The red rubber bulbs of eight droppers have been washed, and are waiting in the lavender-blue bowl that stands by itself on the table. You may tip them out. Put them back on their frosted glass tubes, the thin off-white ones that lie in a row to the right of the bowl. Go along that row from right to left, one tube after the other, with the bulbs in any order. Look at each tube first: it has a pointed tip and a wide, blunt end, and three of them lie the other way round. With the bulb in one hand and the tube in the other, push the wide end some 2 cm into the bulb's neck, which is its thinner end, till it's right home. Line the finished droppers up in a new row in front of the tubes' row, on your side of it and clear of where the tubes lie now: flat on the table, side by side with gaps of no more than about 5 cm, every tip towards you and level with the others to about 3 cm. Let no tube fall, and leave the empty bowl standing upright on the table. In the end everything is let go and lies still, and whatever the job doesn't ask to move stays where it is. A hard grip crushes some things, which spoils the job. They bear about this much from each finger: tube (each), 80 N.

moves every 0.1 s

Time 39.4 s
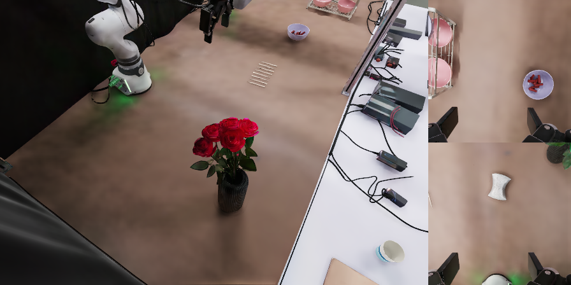C556 R501599413492599509446503416087e414551476 L663610632503600499456501410088e561555698

L498505499501502499460
L495510497502505499460
L488524493505512498460
L481536490509518496462
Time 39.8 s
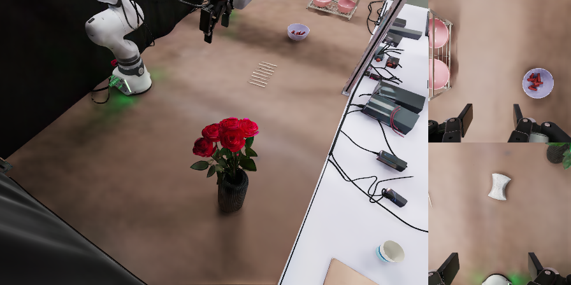C556 R501599413492599509446503416087e414551476 L661614631503600501451502413050e561555698

L472554487514527495477
L464567486517533494488
L457576485520538494500
L453580486522541495500
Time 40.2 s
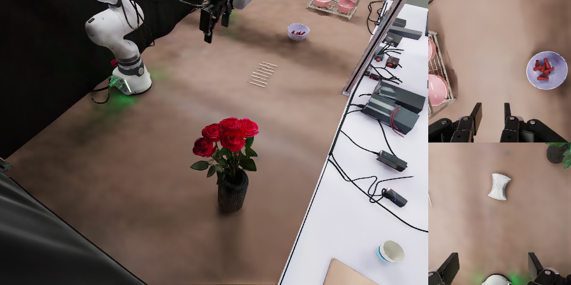C556 R501599413492599509446503416087e414551476 L651636623509598515427517434032e559555695

L453581487524542497500
L455580486525542499500
L459581483525542502500
L463583480526541504500
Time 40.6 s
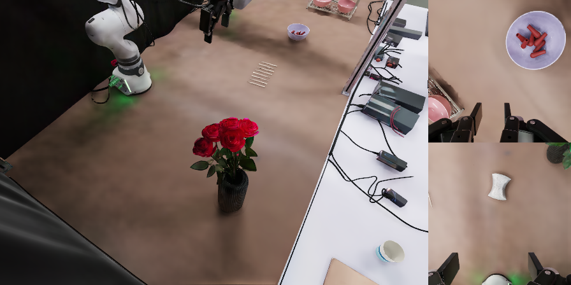C556 R501599413492599509446503416087e414551476 L635661618519592534407528475032e559557688

L466582479526539506500
L468581477526537507500
L474569480523532507500
L480556482521527507500
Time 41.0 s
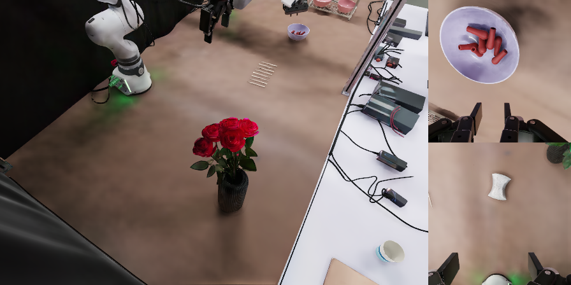C556 R501599413492599509446503416087e414551476 L622687612526584547404521516032e565566675

L491535485516519505500
L499520488512514503500
L505505491507509501500
L508497494504506500500
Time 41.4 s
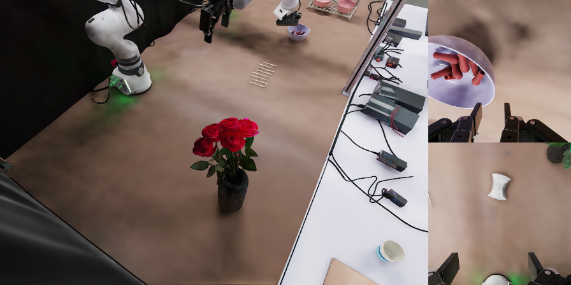C556 R501599413492599509446503416087e414551476 L618696610528580553405514529032e567572667

L508492496503504499500
L508491497503503499500
L507493498502503498500
L506494498502503499500
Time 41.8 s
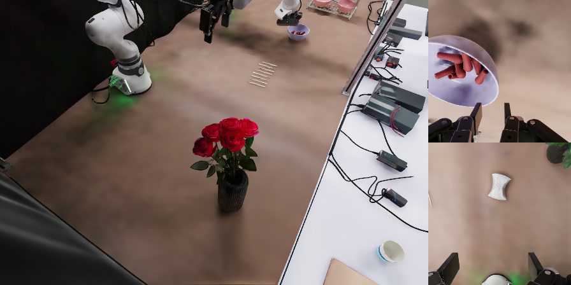C556 R501599413492599509446503416087e414551476 L619695609529580553406514531032e568573667

L504496498502503499500
L503497499
L502499499
hold
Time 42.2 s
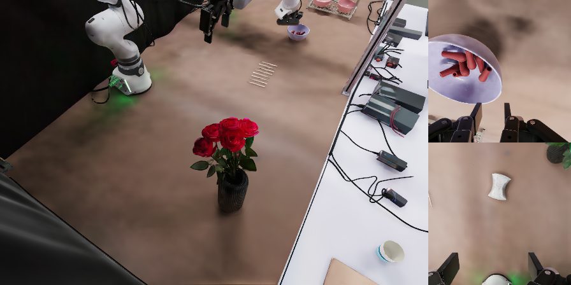C556 R501599413492599509446503416087e414551476 L620694609531579553407515533032e567573667

L500502500
L500502500
hold
hold
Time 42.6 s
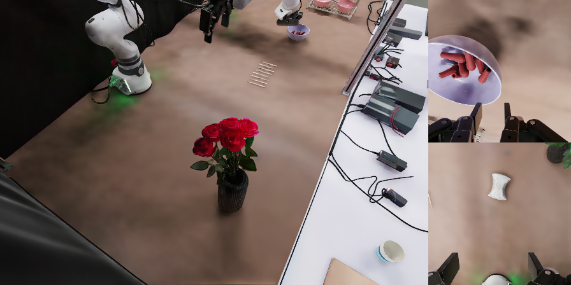C556 R501599413492599509446503416087e414551476 L620694609531579554407514533032e568573667

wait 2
L499500500
L498500499
L496503498
L494506497
L494511496
L494516495
